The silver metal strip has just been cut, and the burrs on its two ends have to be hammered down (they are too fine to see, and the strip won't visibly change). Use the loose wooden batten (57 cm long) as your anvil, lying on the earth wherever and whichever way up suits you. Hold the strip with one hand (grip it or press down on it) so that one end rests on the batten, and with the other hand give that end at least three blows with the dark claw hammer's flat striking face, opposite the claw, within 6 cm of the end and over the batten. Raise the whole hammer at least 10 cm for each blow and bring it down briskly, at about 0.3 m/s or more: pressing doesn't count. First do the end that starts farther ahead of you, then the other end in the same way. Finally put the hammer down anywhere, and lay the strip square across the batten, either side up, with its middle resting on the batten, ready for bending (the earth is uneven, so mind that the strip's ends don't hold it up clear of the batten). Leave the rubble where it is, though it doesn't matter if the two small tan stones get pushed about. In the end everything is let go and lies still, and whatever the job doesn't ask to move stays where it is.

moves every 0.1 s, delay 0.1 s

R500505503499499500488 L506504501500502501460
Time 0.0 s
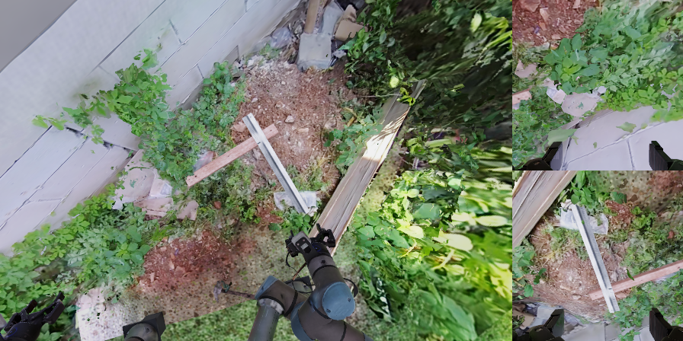C585 R541742220488587548403499477087 L329741163489586549403502475087

R499511507499499500488 L511507502500504502460
R498527517497497499488 L527518504499510505460
R496541526496496499490 L542527507499515508490
R494558537494494498500 L560538510498521511467
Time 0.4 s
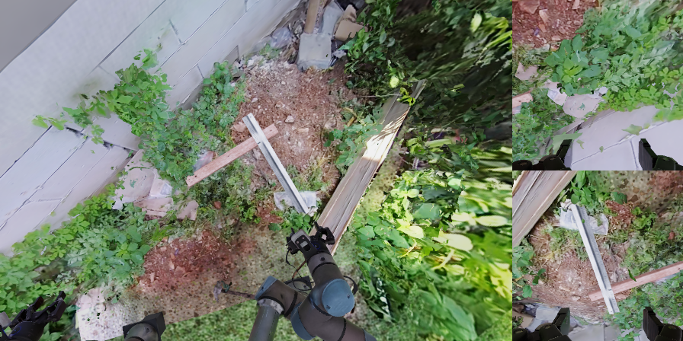C585 R541744222488587547403499476076 L332743163489586549402500479062

R493571545493493498500 L573547512498526513483
R492580550492492498500 L582553512498529515490
R491585553492492497500 L588557512498531515490
R490588555492491497500 L591558509498531516500
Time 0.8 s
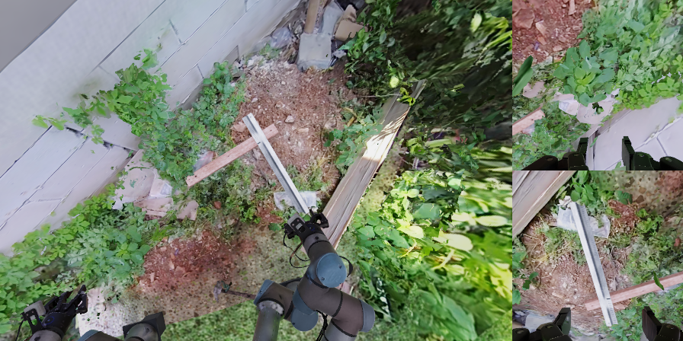C585 R540760232487590541404499470075 L348754166490586550401490498037

R490589555492491497500 L593558506498531516500
R490590556492491497500 L594557501498531516500
R490590556491491498500 L594557497498531516500
R490590556491491498500 L594556492498531516500
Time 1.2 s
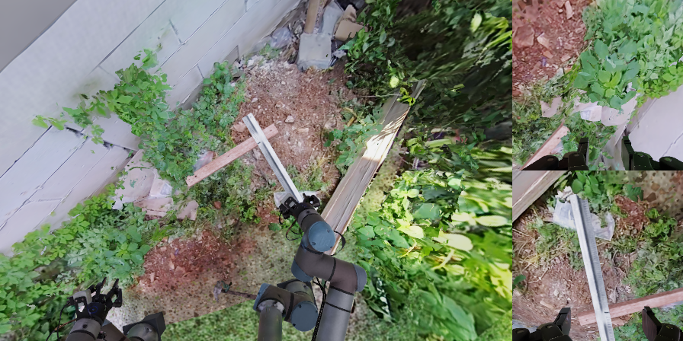C585 R538778243486593535407500464075 L367766168492586550405478521036

R490590555491491498500 L595556488498530515500
R491589556492491497500 L595555483498530515500
R491589556492491497500 L595554480498529515500
R491589557492491497500 L594553475498529514500
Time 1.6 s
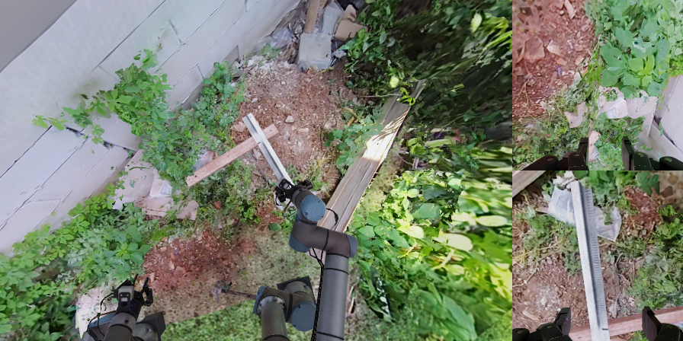C585 R535802258485595526410498457075 L393781166494586550419466547036

R491589557492491497500 L593552472498528514500
R490590555492491497500 L592552467498528514500
R490591554492492497500 L590552463498528514500
R491585544494493498500 L588552458498528514500
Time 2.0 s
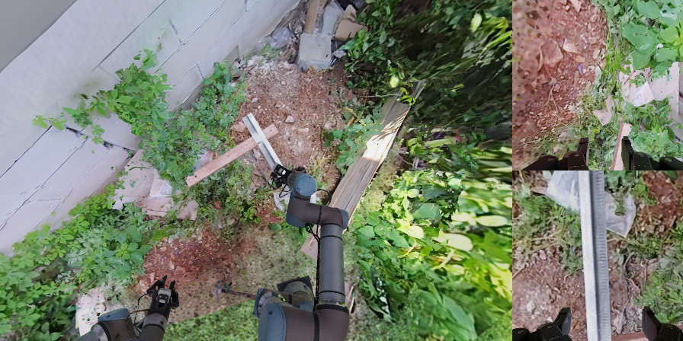C585 R533823272486597518413497450075 L416793160495587550436459565036

R491578535495495499500 L586552454498528514500
R493562523497497499500 L584552449498527514500
R494547515 L582552446498527514500
R496530509 L579552442498527514500
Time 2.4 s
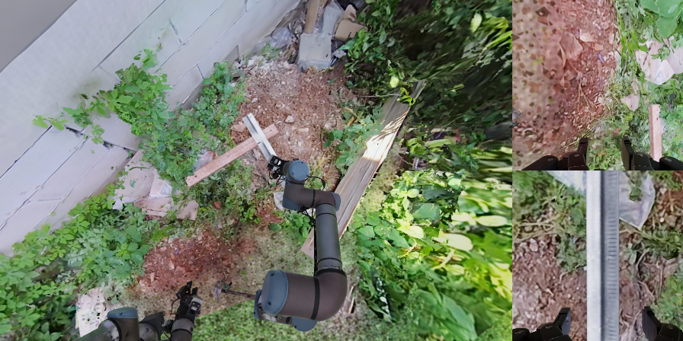C585 R531842281487598513416496447075 L437806150497587549458454578036

R497518505 L578551438498527514500
R498509503 L576550435498527514500
R499504502 L573550432498527514500
R500502501 L572550430497526513500
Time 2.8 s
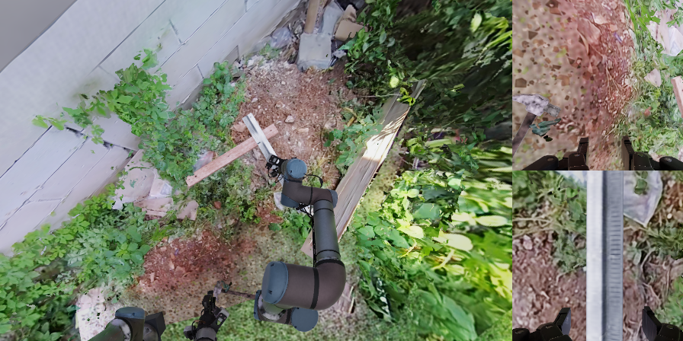C585 R530848282487598513416496446075 L456818136497588548483452586036

L570551429497526513500
L569554430497526513500
L568556431498526513500
L557557447498522511500
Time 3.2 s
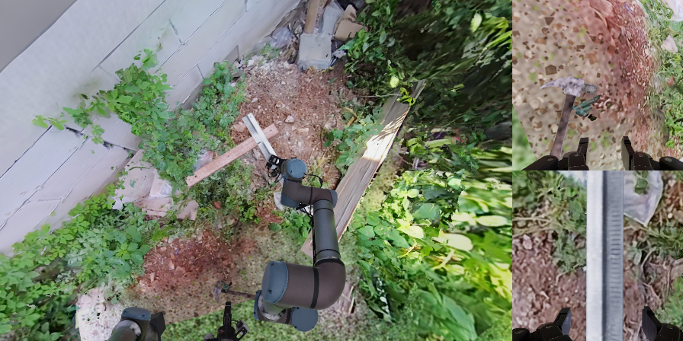C585 R530848282487598513416496446075 L473830120498588547507454588036

L546557462499518509500
L530548480499512505500
L518539493499507503500
L510526499500504501500
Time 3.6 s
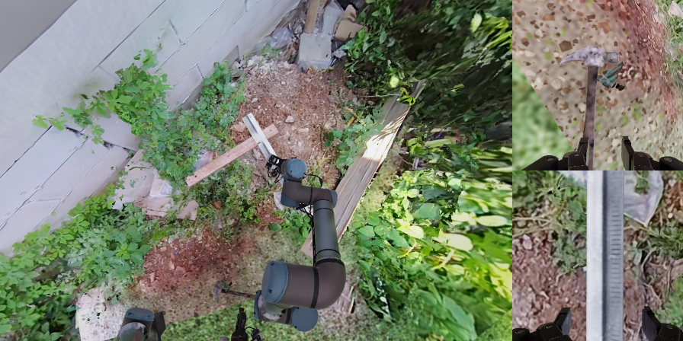C585 R530848282487598513416496446075 L484843109498589546525456586036

L505516501
L503508501
L501504501
L500502501
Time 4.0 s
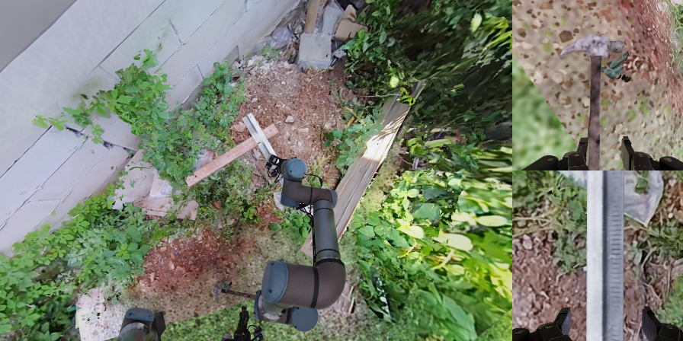C585 R530848283487598513416496446075 L486848109499589546527456586036

hold
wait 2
R497511502 L499512504500500501500
R495523504 L498523508500500502500
R492542506500500499500 L497541514499500503500
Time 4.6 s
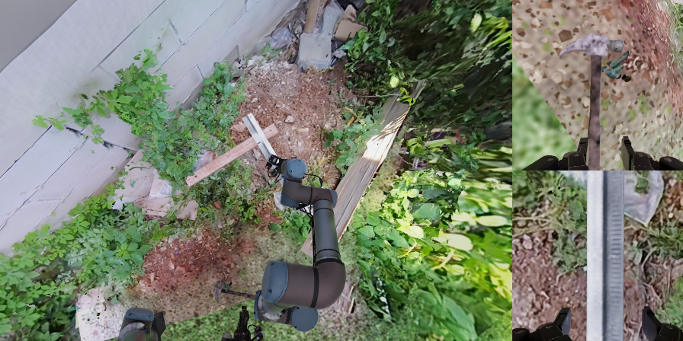C585 R530849283487598513416496446075 L486849110499589546527456586036

R490557508 L497555519499500504500
R490560508 L496558521499500503500
R491559508 L497556522
R493547506 L497545519
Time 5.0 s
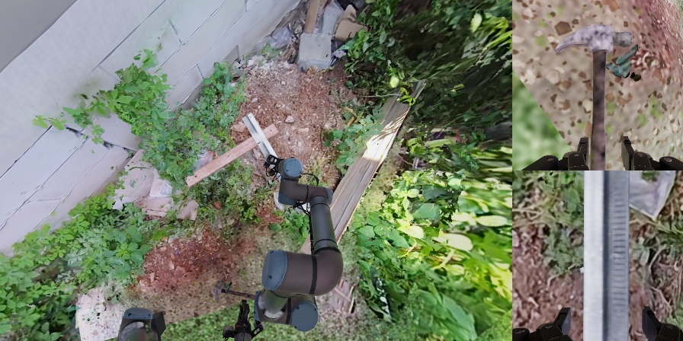C585 R528860284488598513416497446075 L486860114496589546528457586036

R495537504 L498534515
R496524503 L498522510
R498514501 L499513506
R499507501500500499460 L499507503
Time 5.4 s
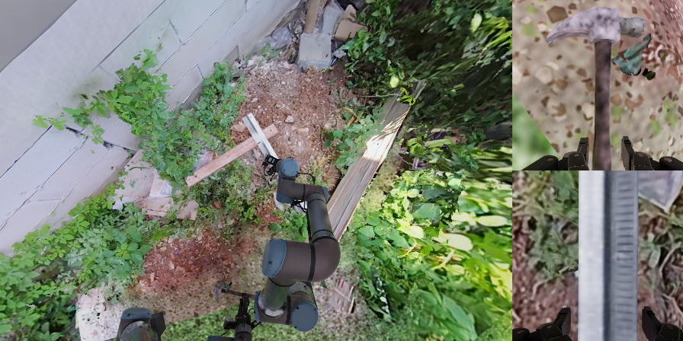C585 R527869286488598513416497446075 L485869117496589545529458586036

R499503500500500499460 L500503502
R499501500500500500460
hold
R500500500500500500460
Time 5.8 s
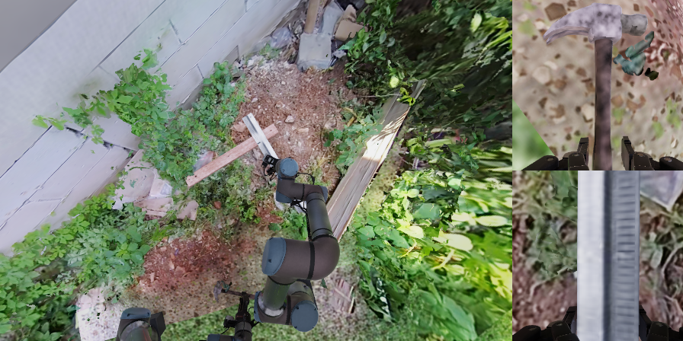C585 R527871286489599513416497446060 L485871118496589545529458586036

R500500500500500500460
R500500500500500500460
R500500500500500500460 L500500500
L500501500
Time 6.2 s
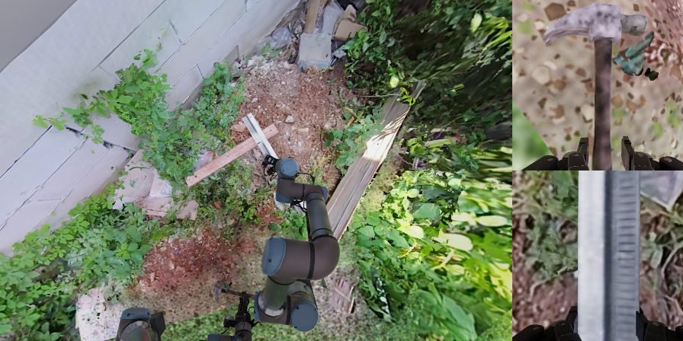C585 R527871286489599513416497446058 L485871118495589545529458586036

L500502501
L500503501
L500504501
L500504501
L500504502
L500504502
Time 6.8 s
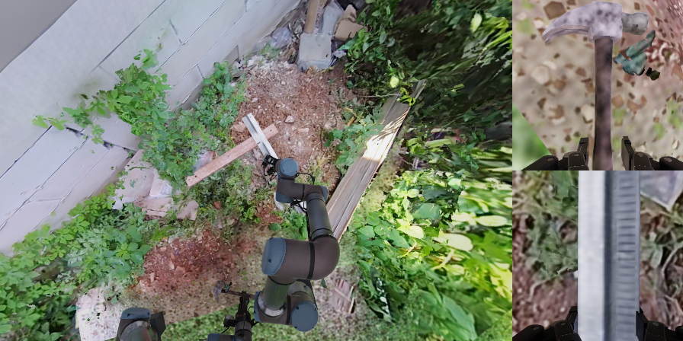C585 R527871286489599513416497446058 L485871119495589545529458586036

L500503502
L500503502
L500503502
L500504502
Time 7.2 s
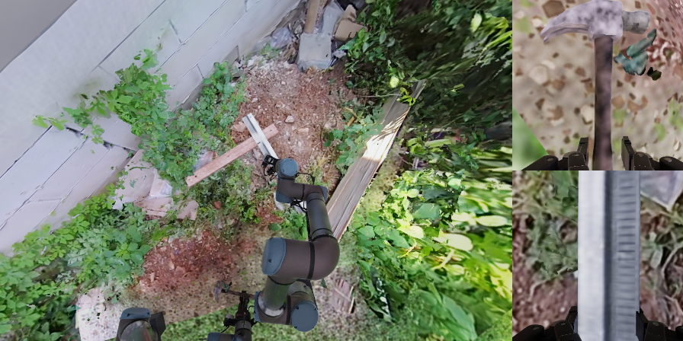C585 R527871286489599513416497446058 L485872119495589545529458586036

L500504502
L500504501
L500504501
L500503501
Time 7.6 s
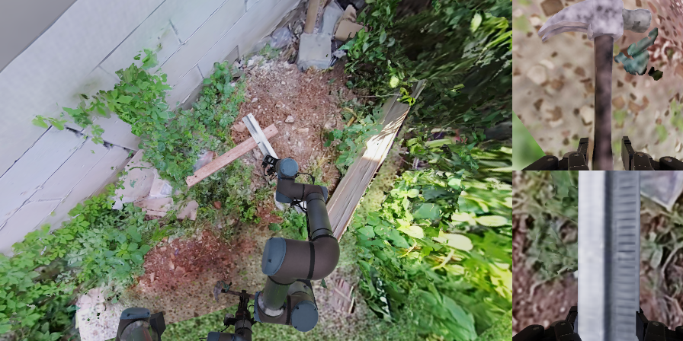C585 R527871286489599513416497446058 L485873119495589545529458586036

L500502501
hold
hold
L501499500500500500463
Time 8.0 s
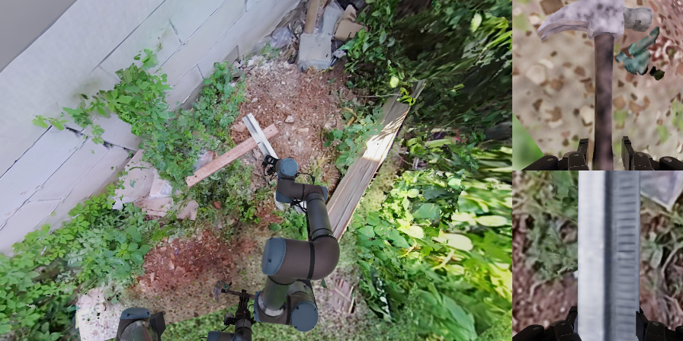C585 R527871286489599513416497446058 L485874120496589545529458586036

L501498499500500500463
L501498499500500501463
L500498499
L501498499500500500476
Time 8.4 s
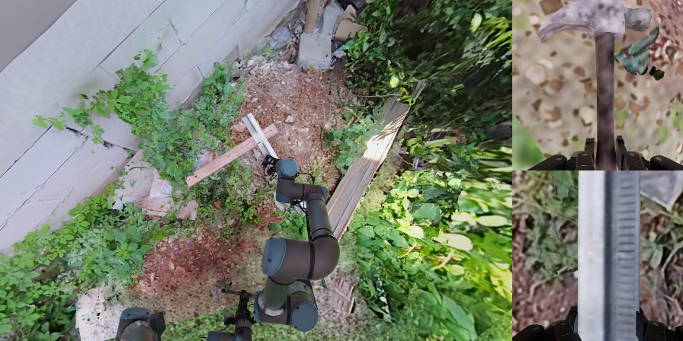C585 R527871286489599513416497446058 L485874120495589545529458586024

L501498499500500500475
L500500500500500500475
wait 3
R500494500 L500493500
R500488500 L500486500
R500471500500498499490 L495467504499502501490
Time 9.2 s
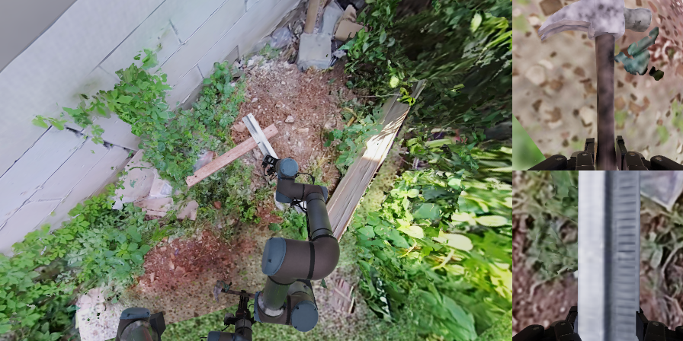C585 R527871286489599513416497446058 L484874120495589545529458586024

R501454500499495498490 L491450508497504501490
R505446500497483492490 L472446525492512504490
R508443500495471486490 L455446540487519507490
R512449500493460481490 L439454555482525510490
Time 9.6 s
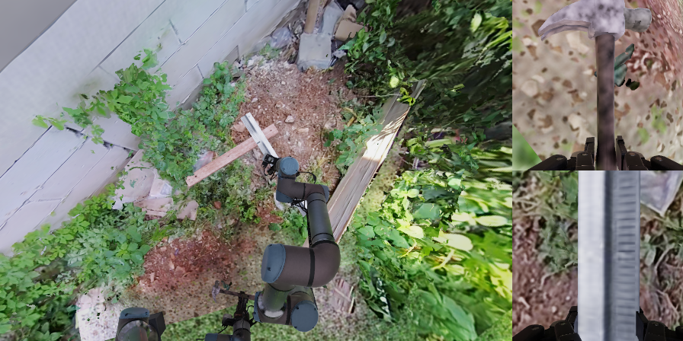C585 R527862286490599511419499442058 L482864122495590543533461586024

R514455500492453478490 L428462564479530511490
R515464500491449476490 L423468571478533513490
R516471501490447476490 L422471574477534514490
R514492501491454479490 L424473579477536516490
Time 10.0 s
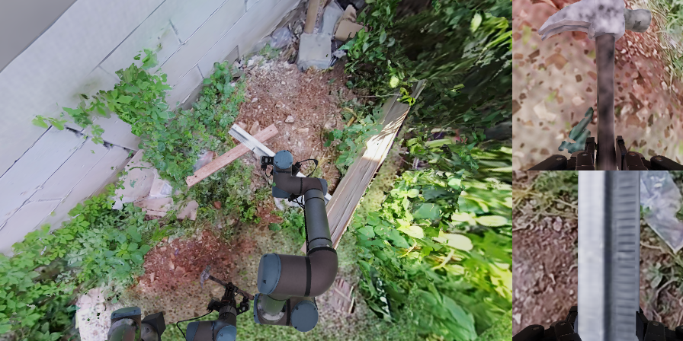C585 R530852286505600504445506417058 L466854137494596529555479581024

R511512501492462482490 L427473582478536517490
R508527501495474488490 L433472587479537519490
R504538500496484493490 L437472591480537521490
R502534500498492496490 L444471596482538523490
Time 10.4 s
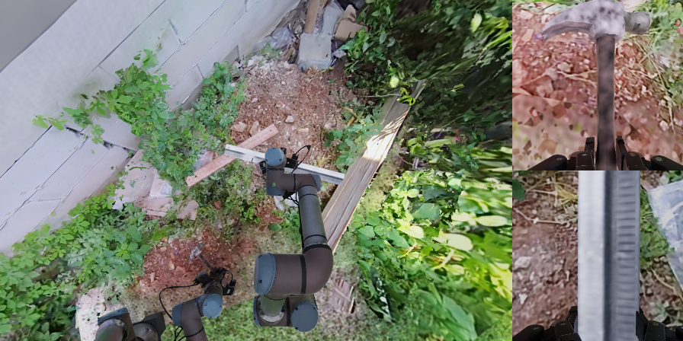C585 R533851286519598502475507403058 L450849154488598515576499565024

R501529499499496498490 L448472599483538525490
R500520498 L456472603485538527490
R500513499 L461472606487538528490
R500507498 L470471609490538529490
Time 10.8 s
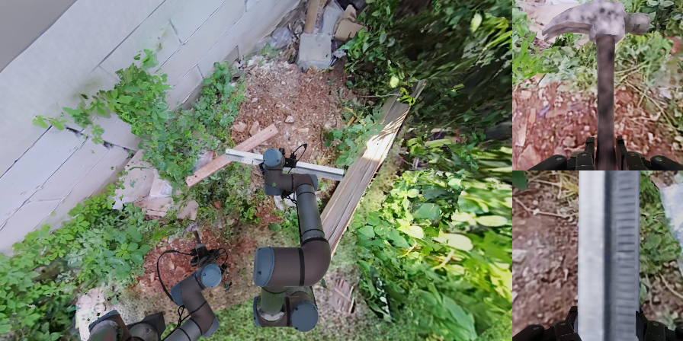C585 R534859286522598502482506402058 L436842180470595507591526533024

R500504499 L476471611492538530490
R500503499 L484471612495538530490
R500502499 L491472613497537530490
R500502499 L498472614500537530490
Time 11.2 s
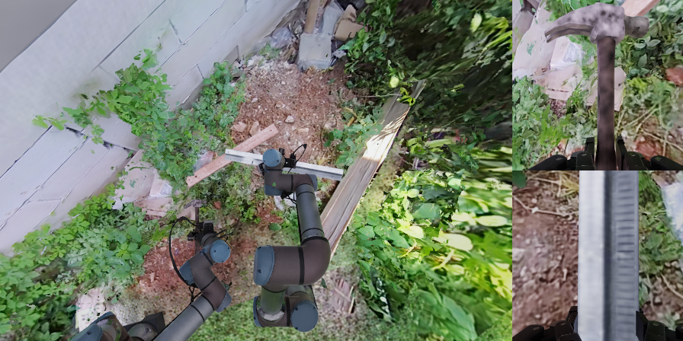C585 R534860286522598502482506402058 L430836203453587512588547505024

L504472614502536529490
L512473614504535528490
L517473613506534527490
L524474612508533526490
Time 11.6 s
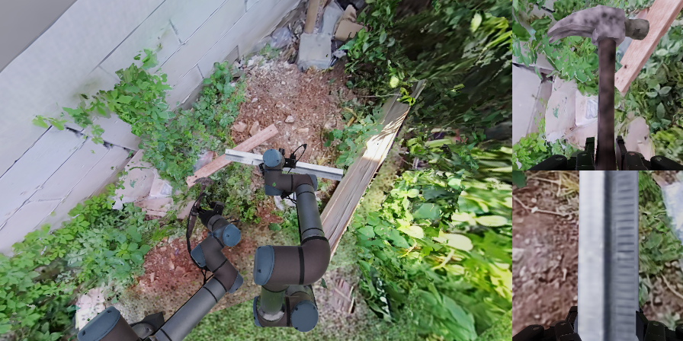C585 R534861286522598502482506402058 L430829234438572532569569478024

L529474612510532525490
L533474611512532524490
L535474610513531523490
L532476598512528520490
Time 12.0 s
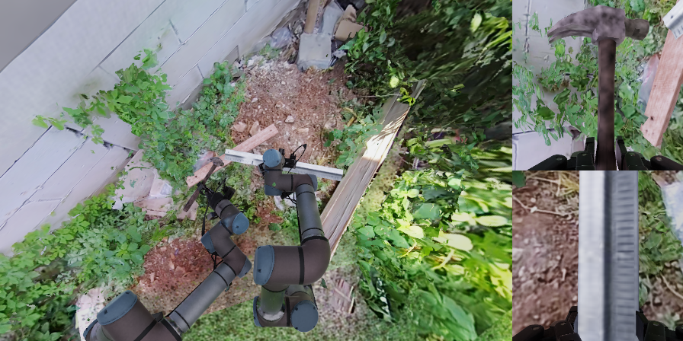C585 R534861286522598502482506402058 L435825258437558551548581468024

L528478586511524518490
L521482565509518514490
L515486548507513510490
L509490530504508507490
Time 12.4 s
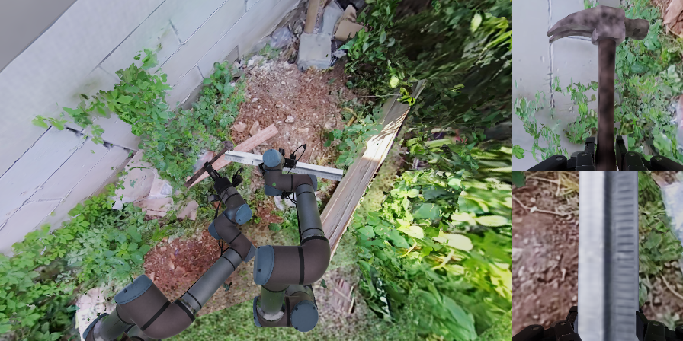C585 R534861286522598502482506402058 L444820283443541571525591467024

L506493518503505504490
L503495510502503502490
L502496505
L501497502
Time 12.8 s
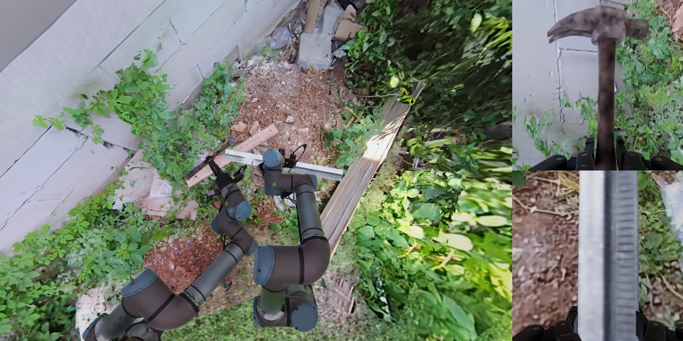C585 R534861286522598502482506402058 L445818289446537575519593468024

L501498501
L501498500
L501498500
L501498500
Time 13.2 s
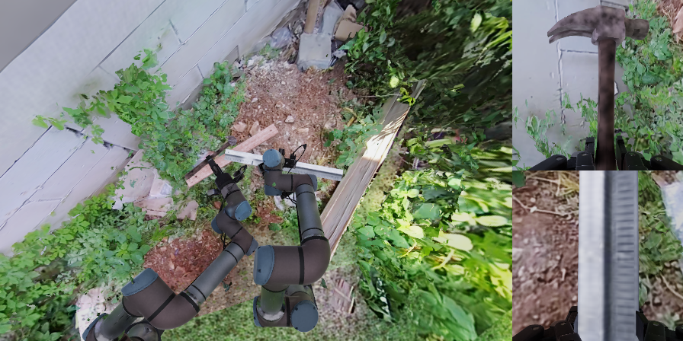C585 R534861286522598502482506402058 L445818289446536576519593469024

L501498500
L500519493504501498490
L499539485509502496490
L482610472502506505490
L466675460495509514490
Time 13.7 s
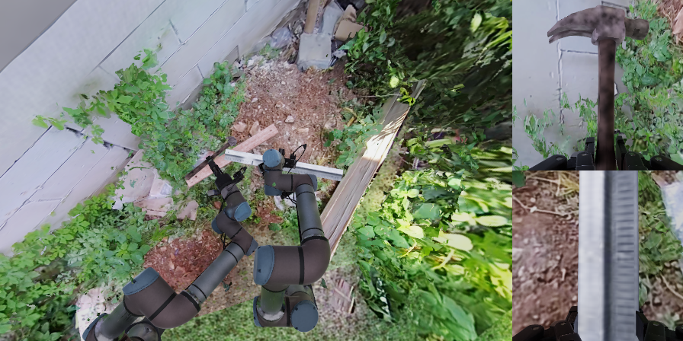C585 R534861286522598502482506402058 L445820289447536577519593470024

L467658465498505508490
L472620473502500498490
L497499498506498493490
L521394521506496490490
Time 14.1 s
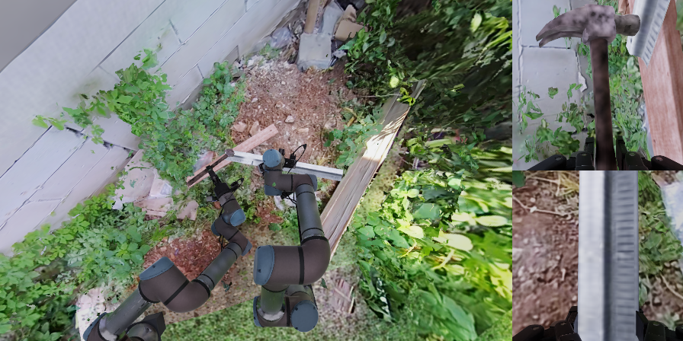C585 R534861286522598502482506402058 L439856281448532579514595470025

L533346531504497493473
L539320536504498494475
R500499500500500499490 L520396520502499496475
L501478502501500498475
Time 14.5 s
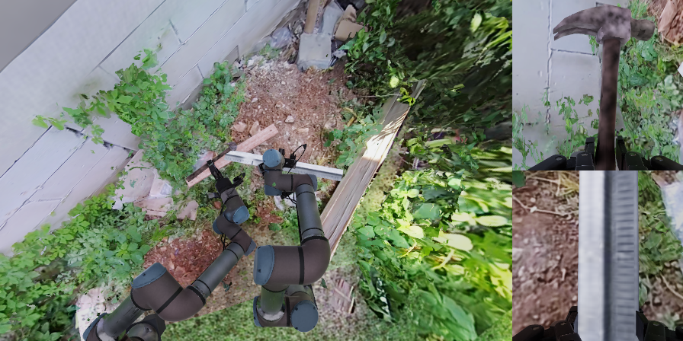C585 R534861286522598502482506402058 L445829287449532579520595474024

L477587482495503508490
L458671466489507517490
L461662469494504510490
L469624474500500499490
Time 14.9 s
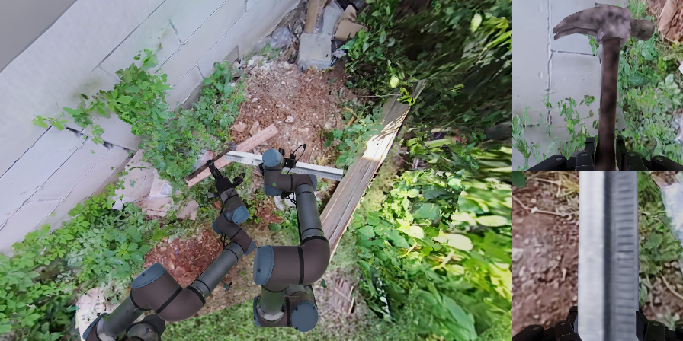C585 R534861286523597502482506402058 L443839285449532579516595472024

L495501499505497493490
L519395522506496490490
L531346532504497493474
L538320536503498494475
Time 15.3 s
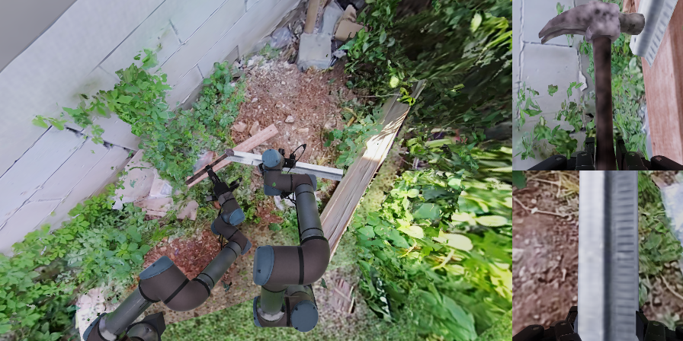C585 R534861286523597502482506402058 L440850283449532579517595473024

L520396520502499497475
L501479502501499498475
L477587482495503508490
L458671466489507517490
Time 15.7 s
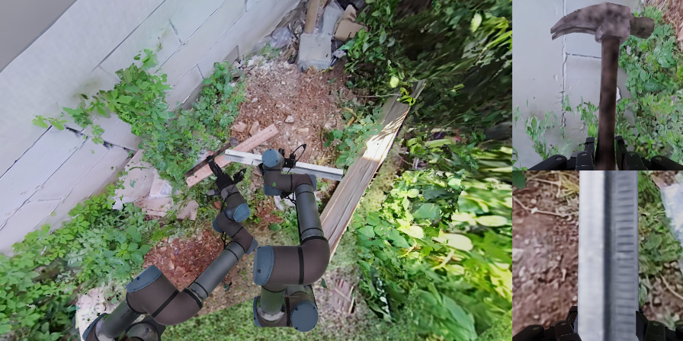C585 R534861286523597502482506402058 L445822289449532579521595475024

L461662468494504510490
L469624474500500499490
L495501499505497493490
L519395522506496490490
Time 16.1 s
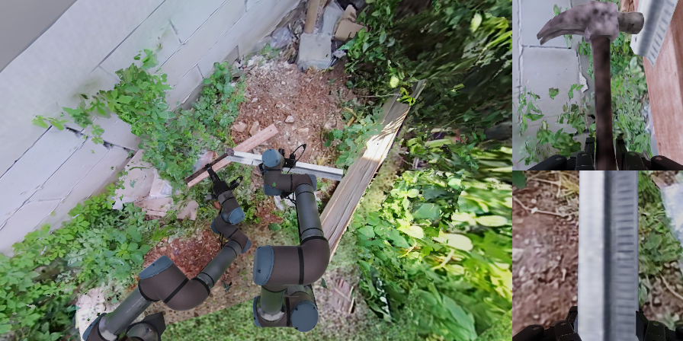C585 R534861286523597502482506402058 L438856283449532580513595470025

L531346532504497493474
L538320537504498494475
L520396520502499497475
L501478502501500498475
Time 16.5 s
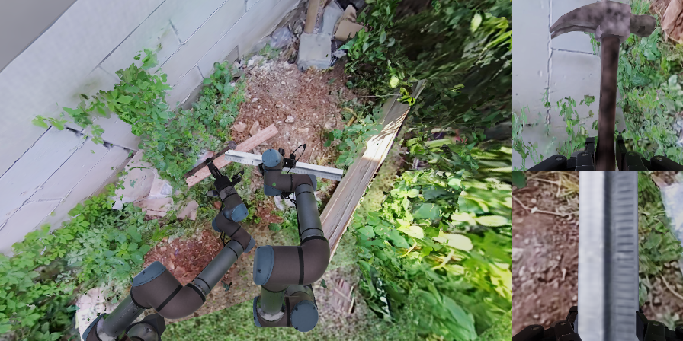C585 R534861286523597502482506402058 L444828289449532579520595474024

L477587481495503508490
L458671466489507517490
L461662469494504510490
L469624475500500499490
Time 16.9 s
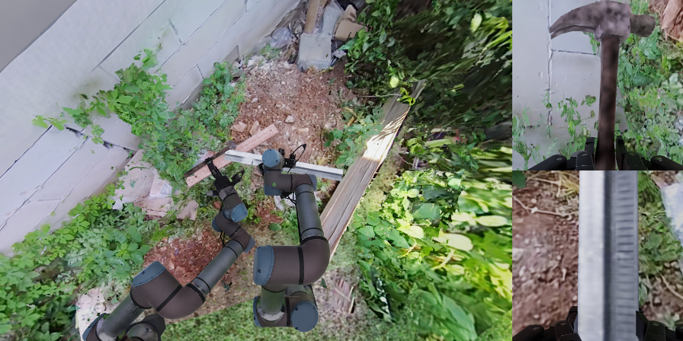C585 R534861286523597502482506402058 L441839288449532580515595472024

L497501497504497493490
L522395517506496490490
L531361524504497492474
L534350526504498494476
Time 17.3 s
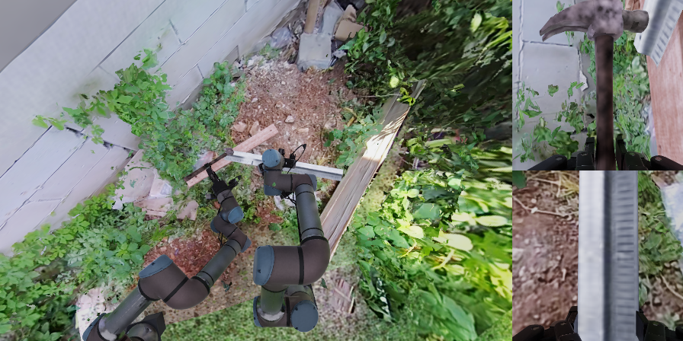C585 R534861286523597502482506402058 L438850285448533579517595472024

L525389518502499497476
L515430511501500498476
L508460505
L504479502
